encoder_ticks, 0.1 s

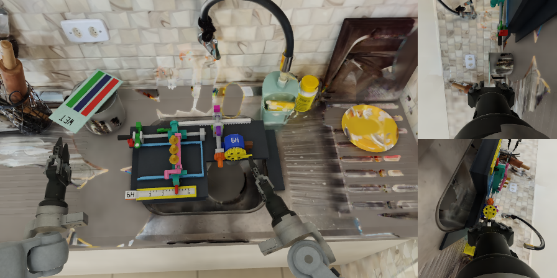R joints -81 33 12 123 -59 -15 -2, 504 -195 112, 93 36 -9, -1 26 97, 12. L joints -32 -21 119 -116 -28 38 -63, 573 336 137, 100 3 1, 1 -1 -100, 38. Camera 126 -62 952, 48 -2 -88, -4 -100 0
1126,2421,2182,3451,1372,1879,2027,12,1686,1810,3397,725,1734,2484,1327,38

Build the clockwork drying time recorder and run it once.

1126,2430,2171,3434,1367,1881,2031,0,1686,1810,3397,725,1734,2484,1327,39
